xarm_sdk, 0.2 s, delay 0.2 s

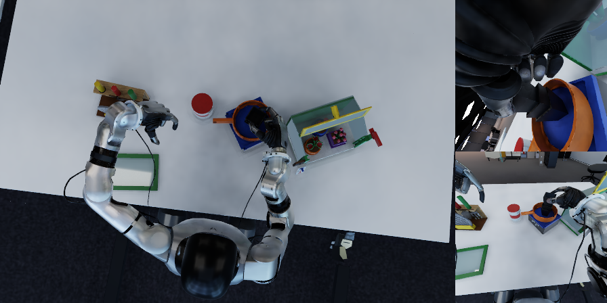R 381 -55 147, 34 87 -35, -93 37 2, 41, tips -14 -70 135, -14 -125 133, 0 -81 80, 14 -82 76, 29 -85 72. L 280 177 198, -54 -27 -80, 79 -50 -36, 54, tips -11 59 137, -13 126 133, -1 80 80, 14 84 74, 31 84 74. Camera 85 -33 1461, 14 3 -99, 20 -98 0
right.set_servo_cartesian([381.0, -54.5, 146.9, 177.2, 69.5, -114.5])
right.set_gripper_position(380)
right.move_thumb(-13.9, -70.2, 135.4)
right.move_index(-14.3, -124.8, 132.6)
right.move_middle(-0.1, -80.9, 80.2)
right.move_ring(14.2, -82.1, 75.8)
right.move_little(29.0, -84.7, 72.4)
left.set_servo_cartesian([279.6, 176.9, 197.8, -155.7, 28.7, 69.6])
left.set_gripper_position(518)
left.move_thumb(-11.1, 59.3, 136.9)
left.move_index(-13.0, 126.1, 133.3)
left.move_middle(-0.5, 80.4, 79.5)
left.move_ring(14.3, 83.6, 74.0)
left.move_little(30.7, 84.2, 74.4)

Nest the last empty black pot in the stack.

right.set_servo_cartesian([381.5, -52.2, 127.0, 177.1, 69.7, -114.4])
right.set_gripper_position(0)
right.move_thumb(-13.9, -70.1, 135.5)
right.move_index(-14.2, -124.4, 132.6)
left.set_servo_cartesian([279.5, 176.9, 197.7, -155.7, 28.7, 69.7])
left.set_gripper_position(558)
left.move_thumb(-10.9, 60.0, 136.8)
left.move_index(-12.8, 125.5, 133.3)
left.move_ring(14.3, 83.6, 74.1)
